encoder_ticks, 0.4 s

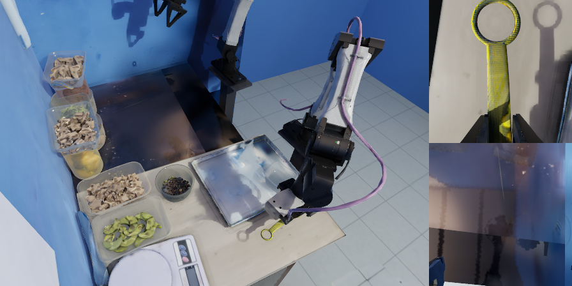R joints -13 74 90 -79 -6 -12, 275 -298 313, 46 -1 -89, 0 -100 1, 90. L joints 37 98 61 -36 10 32, 305 442 83, 33 5 -94, 6 -100 -3, 15. Camera 676 609 736, -40 -55 -74, -84 54 5
1895,2894,3075,1151,1980,1908,90,2467,3160,2739,1644,2156,2411,15

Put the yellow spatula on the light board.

1895,2894,3075,1151,1980,1908,90,2496,3271,2706,1757,2187,2468,0
